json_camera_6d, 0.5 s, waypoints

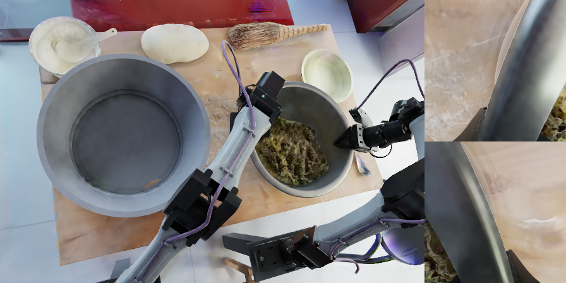R 389 7 934, -56 20 80, 83 17 54, 18. L 104 -21 867, 9 26 96, 99 2 -10, 18. Camera 860, 25 -23 -94
{"right": {"position": [0.389, 0.007, 0.934], "rotation": [0.027, -0.966, 0.258, 0.826, 0.167, 0.538], "gripper": 0.018}, "left": {"position": [0.104, -0.021, 0.867], "rotation": [0.044, -0.965, 0.260, 0.995, 0.018, -0.101], "gripper": 0.018}}

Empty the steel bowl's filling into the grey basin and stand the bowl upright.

{"right": {"position": [0.401, -0.013, 0.865], "rotation": [0.040, -0.978, 0.206, 0.820, 0.150, 0.552], "gripper": 0.000}, "left": {"position": [0.118, -0.040, 0.797], "rotation": [0.041, -0.978, 0.207, 0.995, 0.022, -0.095], "gripper": 0.000}}
